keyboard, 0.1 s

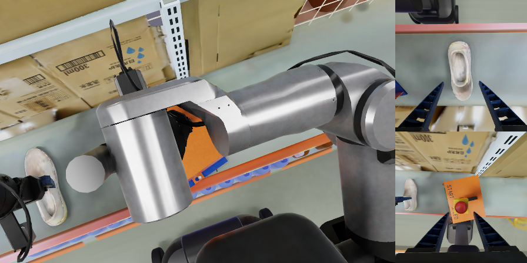R -75 581 102, -10 97 24, 91 -1 41, 59. L -394 778 -2, 1 100 1, -93 1 -37, 81. Camera 846, 0 98 19, 100 0 0

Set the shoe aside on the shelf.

L> f5 x1
